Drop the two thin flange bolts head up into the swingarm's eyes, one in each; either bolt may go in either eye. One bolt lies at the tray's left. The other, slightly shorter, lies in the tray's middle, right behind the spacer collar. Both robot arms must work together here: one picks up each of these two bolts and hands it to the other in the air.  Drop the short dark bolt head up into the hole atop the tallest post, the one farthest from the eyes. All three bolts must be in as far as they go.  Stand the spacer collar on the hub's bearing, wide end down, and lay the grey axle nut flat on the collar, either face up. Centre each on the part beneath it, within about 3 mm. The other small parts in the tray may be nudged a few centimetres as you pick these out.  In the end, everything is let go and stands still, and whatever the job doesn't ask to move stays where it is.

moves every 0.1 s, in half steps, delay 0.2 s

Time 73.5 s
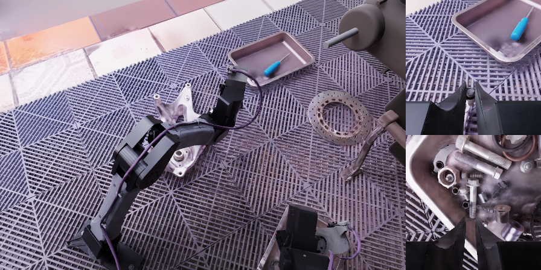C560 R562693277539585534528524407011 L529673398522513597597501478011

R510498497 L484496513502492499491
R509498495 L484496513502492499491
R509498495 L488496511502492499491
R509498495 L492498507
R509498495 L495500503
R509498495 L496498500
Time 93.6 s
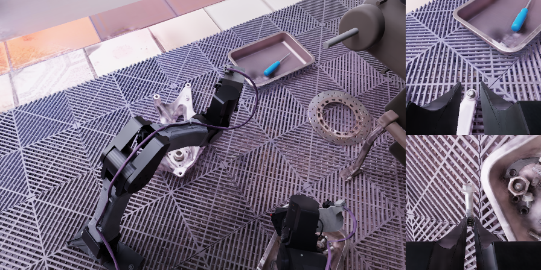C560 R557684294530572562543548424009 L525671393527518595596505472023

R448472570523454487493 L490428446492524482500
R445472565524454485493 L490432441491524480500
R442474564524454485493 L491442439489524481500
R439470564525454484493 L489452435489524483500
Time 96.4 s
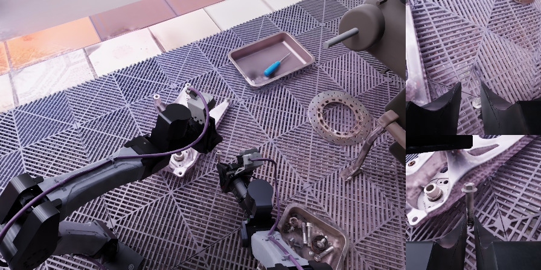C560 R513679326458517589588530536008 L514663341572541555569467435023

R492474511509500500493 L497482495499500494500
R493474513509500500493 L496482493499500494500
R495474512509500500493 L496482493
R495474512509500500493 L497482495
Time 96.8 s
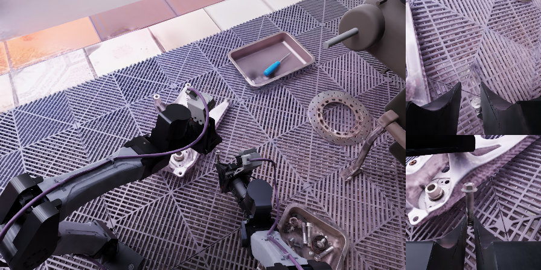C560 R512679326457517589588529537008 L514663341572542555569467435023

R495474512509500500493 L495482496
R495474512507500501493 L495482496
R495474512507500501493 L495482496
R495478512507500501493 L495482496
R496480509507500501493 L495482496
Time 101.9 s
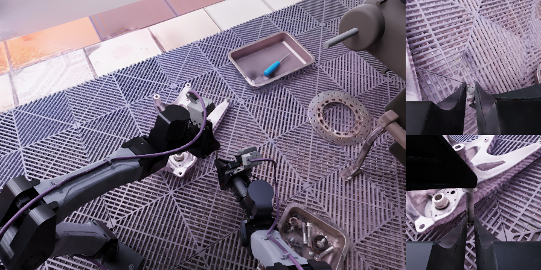C560 R511674327455509589587526541009 L513665336575546547565460435011

R500492500 L501496502
R500492500 L501496502
R500492500 L501496502
R500492500 L501496502
R500492500 L501496502
R500494500
R500494500
R500496500
R499496498
R499496498
R499496498
R499496498
R499496498
R499496498
R497496499
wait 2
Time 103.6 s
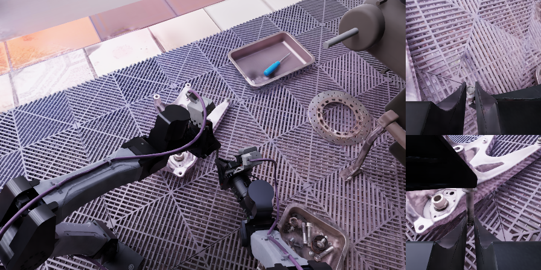C560 R511674327456509589588525541008 L514664336575545548565460435011

hold
R497498499498500501540
R500498500498500501540
R500502500498500501531
R503520501
R503526501494500501500
R504526503494500501500
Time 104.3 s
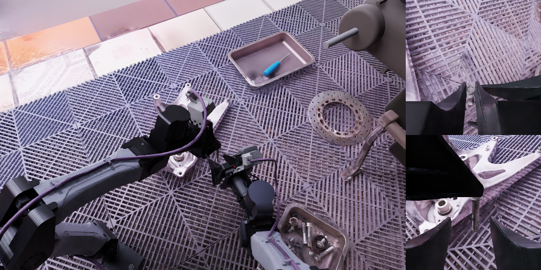C560 R511670327455506589587524542049 L514664336575545548565460435011

R504526503493500499500
R503528501491500500500
R502540499488500500500 L497494511504498500491
R500550496484498500500 L496486518511496499491
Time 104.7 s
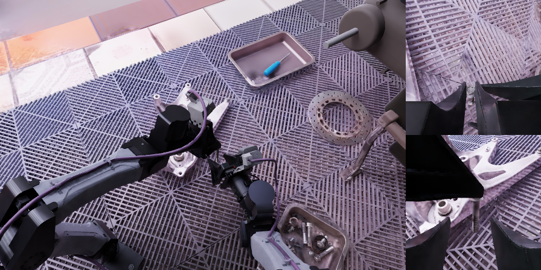C560 R511669327455506589587524542050 L514664336575545548565460435011

R525554491477504497500 L494474547517488497491
R549554489474512494500 L491466571524484498491
R571536488479518491500 L490468590525482500491
R589522487484522488500 L489468604526480502491
R597524485483526486500 L490464609526480502491
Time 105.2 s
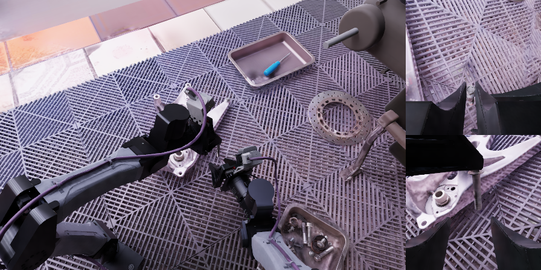C560 R513673325457514589588527539050 L514662341574540553567463435011

R571532488487520489500 L491470578519486501491
R569534484486520487500 L487472580520486503491
R575540479482520487500 L485470588522486502491
R591536475481524486500 L483470605524482503491
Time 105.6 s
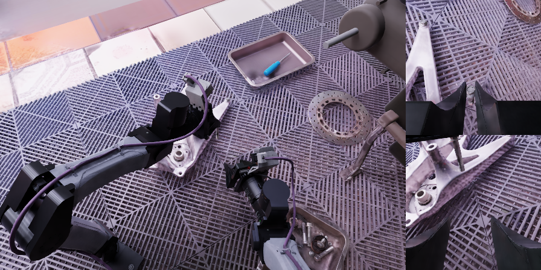C560 R523671324466519592593525529050 L513660353569535563572469438011

R573530483487520489500 L484476578518486504491
R569532476485518490479 L481478577516486505491
R574542468480520488479 L478476588520486503491
R586542461479524487488 L473474604523482503491
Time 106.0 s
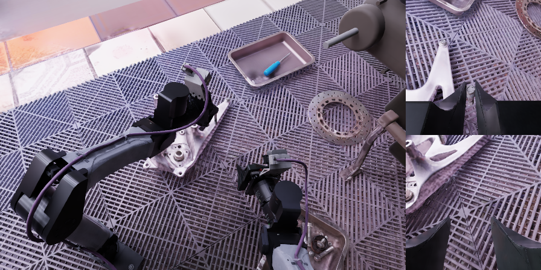C560 R532671321476525594596521519046 L512658365565531569576475440011

R565534473485518490500 L477484577516486505491
R563536469483518491500 L474484576516486505491
R569544459478520489500 L470480585519484505491
R581544453477524488500 L462482601522482506491
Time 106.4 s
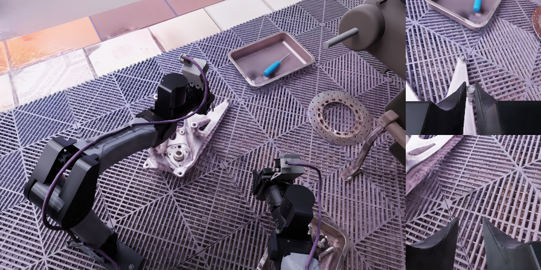C560 R541671317486531594598518509030 L509658376560527575580480444011

R563538465483518489500 L469488577515486506491
R561540462481518490500 L467492573515486506491
R562548452476518490500 L463490582517484506491
R574550443476522490500 L455492596520482507491
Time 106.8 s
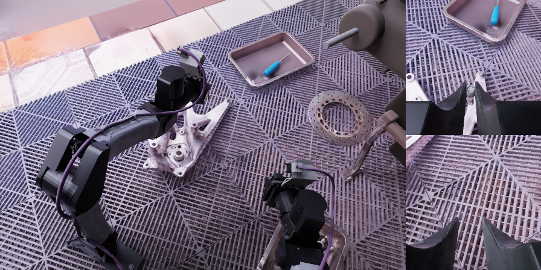C560 R550672312496537593599514499030 L506658387554523581584485448011

R557542459482516492500 L461496574513484507491
R553546455477516492500 L459500571513486507491
R554554445473518492500 L458498576516484507491
R564552437473520492500 L447502589517482509491
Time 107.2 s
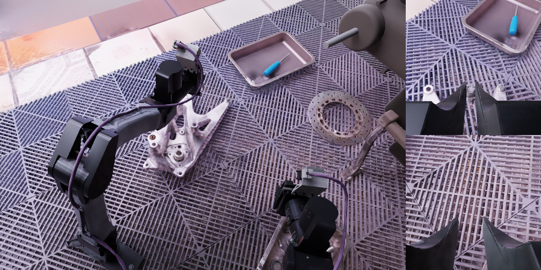C560 R557673306505543590599509490030 L501659398548519586588490453011

R552546453478516494500 L456504568511484508491
R544552455476514495500 L457510563511486508491
R538560454475512496500 L461506561511488508491
R538562449473512497500 L457512563511488508491
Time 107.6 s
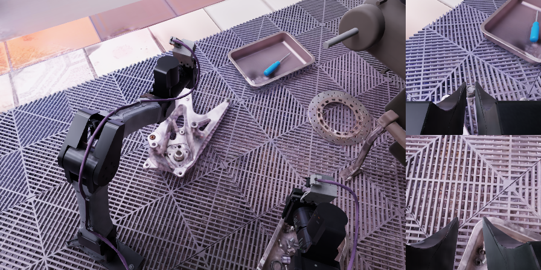C560 R564676300513550586598505482030 L496661407542516589591495458011

R530552460478510498500 L461510549508488507491
R522554469479508500500 L470512537506490506491
R515558473480506502500 L479510532505494504491
R515564473477504504500 L481510531505494504491
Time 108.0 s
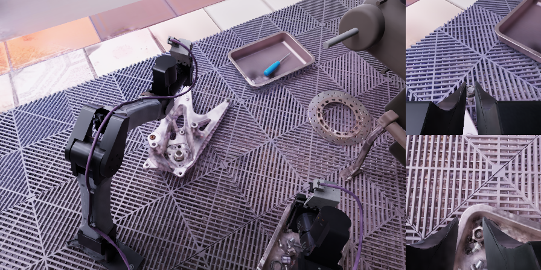C560 R567679295518555581597502478030 L492665413538515591593499462011

R514568472477504504500 L480512530502494503491
R513568474477504504500 L481512524502494503491
R510566476478504505500 L483508523504496503491
R510568476478504505500 L482510521502496503491
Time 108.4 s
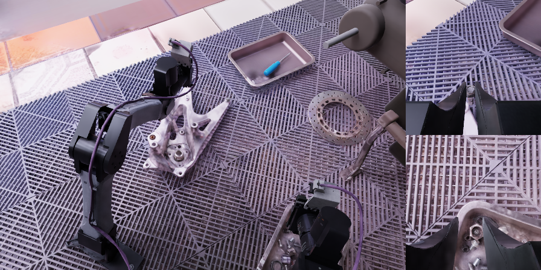C560 R568681294518557580597501477030 L491669415536517592593500463011

R510564476478504505500 L484508520
R510562476480504504500 L484506520
R510560476480504504500 L486504519
R510558476481504504500 L486502519
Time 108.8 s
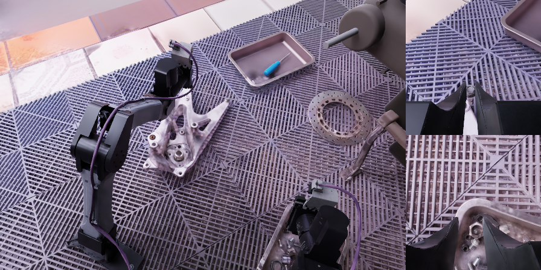C560 R568684294518560578597501477030 L491671415536518591593500463011

R510554476481504504500 L486498519
R508552477481502504500 L485496518
R509552479481502504500 L486496519
R509552479483504503500 L485496518
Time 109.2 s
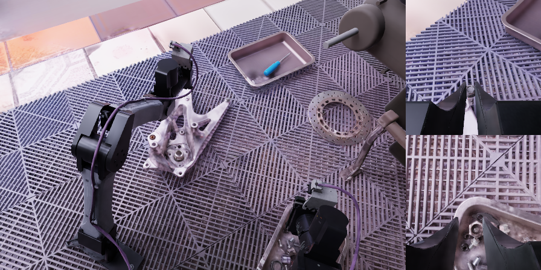C560 R568685294518561578597501477030 L491672416536518591593500463011

R509550479484504504500 L485496518
R509550479484504504500 L485496518
R507548480484502504500 L485496518
R509550479484502504500 L485496518
R509548479484502504500 L486496517
R507548480484502504500 L492496511
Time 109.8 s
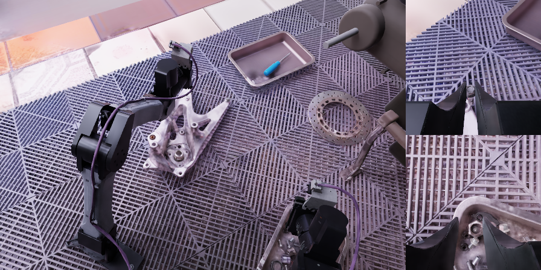C560 R568685293518561577597501477030 L490672416536518592593500464011

R507550480484502504500 L498496505
R507548480484502504500 L499496503
R507548480484502504500 L499496503
R507548480484502504500 L499498503
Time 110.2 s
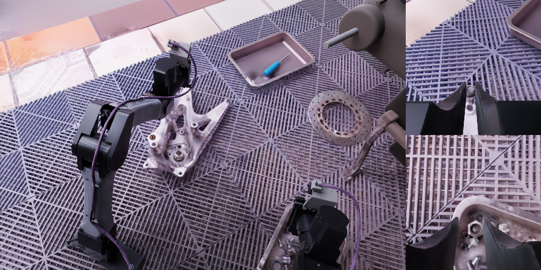C560 R568685293518561577597501476030 L489672417535517592594501465011

R507548480484502504500 L499496503
R507548480484502504500 L501496502
R505540484486502503500 L499498503
R502526487492502502500
R502512495
R503508496
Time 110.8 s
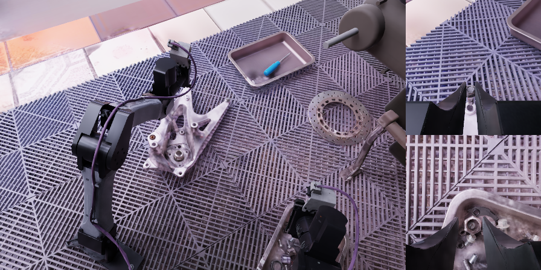C560 R569690291518565573597501476030 L489672418535517592593501465011

R502504499
R502504499
hold
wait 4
R503508498497500499500 L500510500497500502491
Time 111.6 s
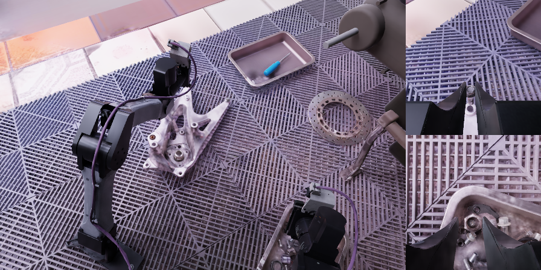C560 R569691291518566573597501475030 L489671418535517592594501465011

R503514496496502500500 L498518501497500504491
R503512496 L499520498
R503512496496502500500 L498524497496500505491
R503510498 L498522497496500505491
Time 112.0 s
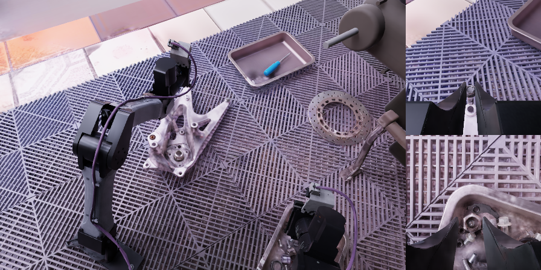C560 R569692290518567572597501475030 L489672418534517592594502465011

R503508498 L498518497496500505491
R503504498 L498522497495500503491
L500524496495500503491
L500522496495502503491
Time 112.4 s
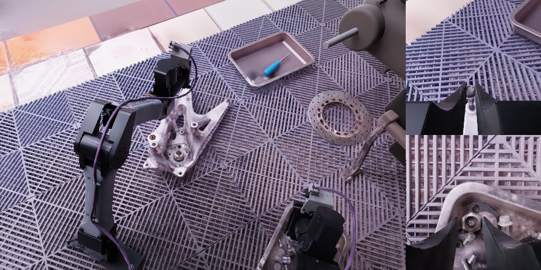C560 R569694290518568571597501475030 L488674418534518592594503465011

L500520496495502503491
L500520496495502503491
L500518496
L502516495
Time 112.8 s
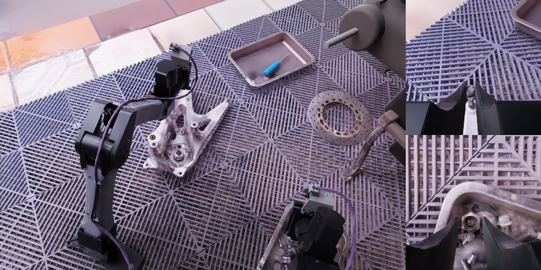C560 R569694290518568571597501475030 L488676418534520592594504465011

L502512495
L502510495
L502508495
L502508495
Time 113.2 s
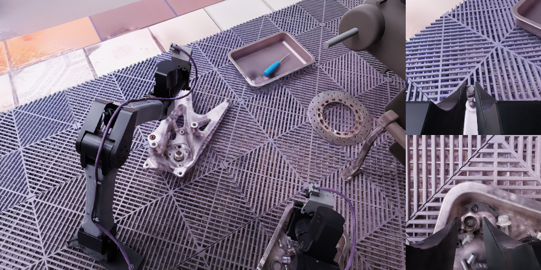C560 R570694290518568571597500474030 L488677418534520592594504465011

L500508496
L500508496
L500508496
L500508496
L500508496
L500508496
L500506496
L500506496
R499506498498500501500 L499488498502500499491
R499514498497500502500 L500470500505500497491
R498516497495500503500 L500456500508500498491
R498516497 L499440498510500497491
R499508498 L499418498513500495491
R499504498 L499398498518500492491
L498384497523500492491
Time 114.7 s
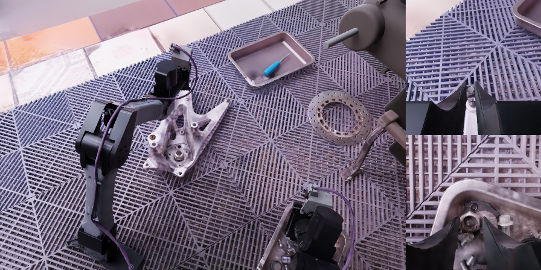C560 R570696289518570569597501474030 L488677418534521592593504465011

L498376497525500491491
L498390497521500493491
L498408497518500492491
L499430498515500494491
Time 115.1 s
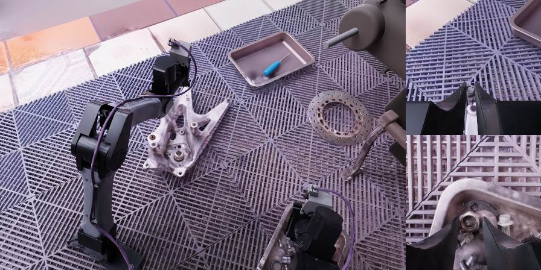C560 R570697289518570569597501474030 L488669418534517592593504465011

L499444498511500496491
L500460500510500497491
L501476502507500496491
L501474502507500496491
L501488502503500498491
L501498502
L502504503502500499491
L502510503
L502516503500500500491
L502514503
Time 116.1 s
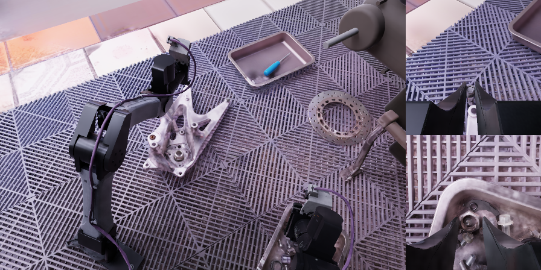C560 R570697289518570569597501474030 L488668418534516593594504465011

L502506503
L501504502502500499491
L501506502
L502506503500500500491
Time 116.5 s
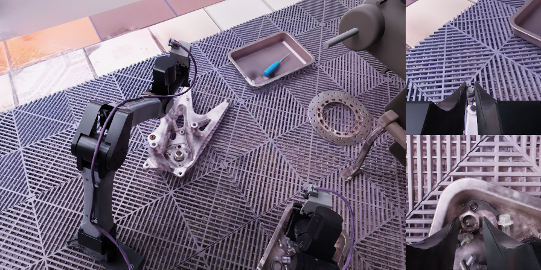C560 R570697289518570569597501474030 L488671418534518592593504465011

L501508502
hold
L502496503
L502496503
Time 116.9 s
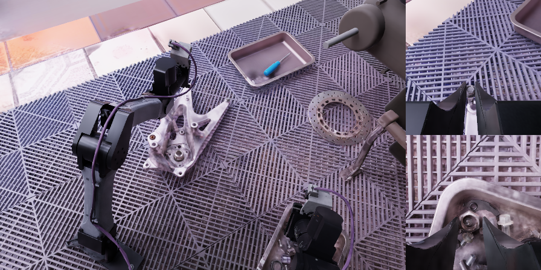C560 R570697289518570569597501474030 L488673418534519592593504465011

L502496503
L502496503
L502496503
L502496503
L502494503
L501490502
L501490502
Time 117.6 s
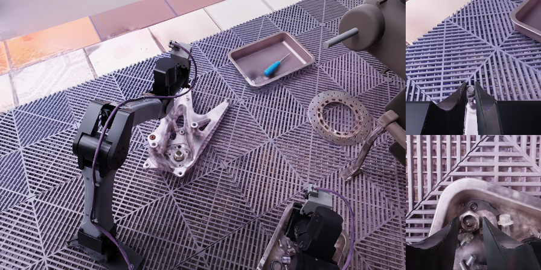C560 R570697289518570569597501474030 L488673418534519592593504465011

L501492502
L501492502
L501492502
R500500500500500500471 L500502500499500498491
R500500500500502500471 L502510499496500497491
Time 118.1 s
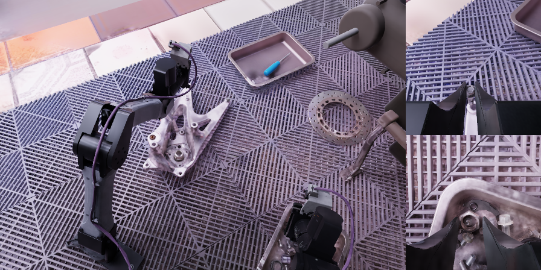C560 R570697289518570569597501474030 L488673418534519592593504465011

R500500500500500500476 L502512499
R500500500500500500476 L502514499495500496491
R498500501500500500476 L502512499494498494491
L502514499494498494491
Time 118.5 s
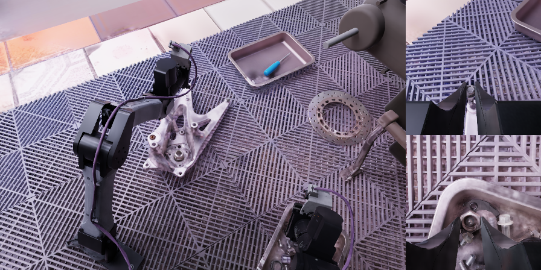C560 R570697289518570569597501474025 L488674418534520592593504465011

L502516499494500497491
L502518499494500497491
L502516499
L502510499
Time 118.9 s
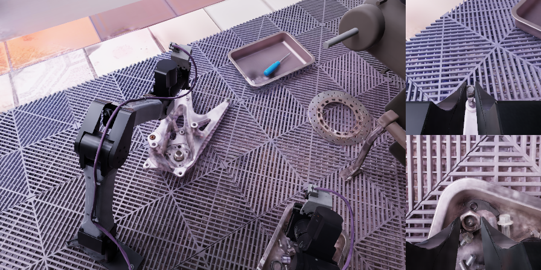C560 R570697289518570569597501474025 L488676418534521592594503465011

L502508499
L502508499
L502508499
L502508499
L502508499
L502508499
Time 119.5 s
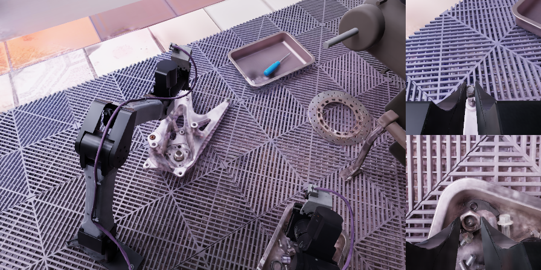C560 R570697289518570569597501474025 L488677418534521592594503465011

L502506499
hold
L502490499
L502490499
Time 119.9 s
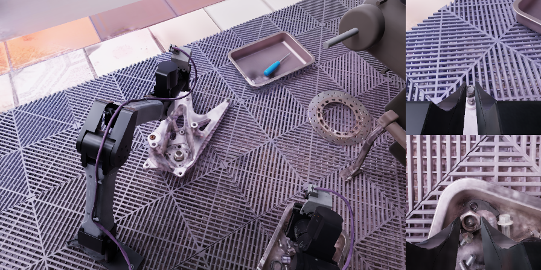C560 R570697289518570569597501474025 L488679418534523591594501465011

L502490499
L502490499
L500496500
L499500498499500503491
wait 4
L500496500
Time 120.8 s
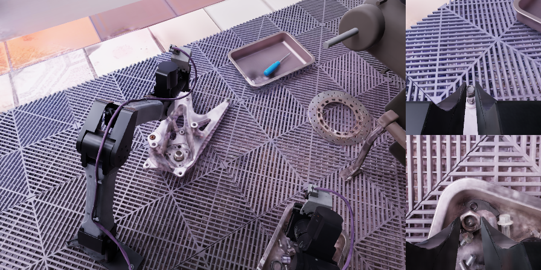C560 R570697289518570569597501474025 L488680418533524591594501465011

L500496500
L498502501
L500508500
L500510500498500501491
L498510501
L500510500
L500510500
L500510500
L500510500
L500510500
L500510500
L500506500
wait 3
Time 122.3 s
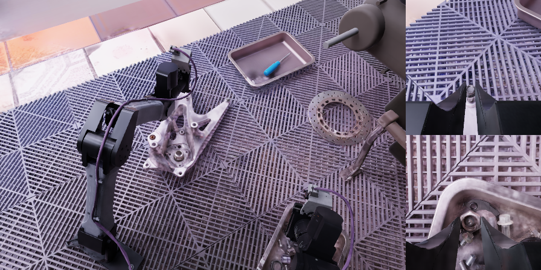C560 R570697289518570569597501474025 L488681418533524591594501465011

L500500500500500500514
L500500500500500500514
L500500500500500500511
hold
hold
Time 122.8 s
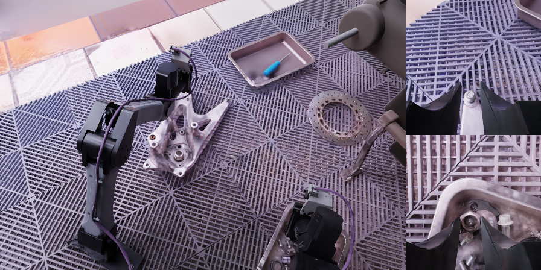C560 R570697289518570569597501474025 L488681418533524591594501465023

hold
R502482503503500498490 L500488500502500499500
R504466507510500497490 L500476500504500500500
R503432517519498494490 L500450500510500497500
R501400527529498491490 L500424500513500495500
R479392557527488492490 L489392501518498495500
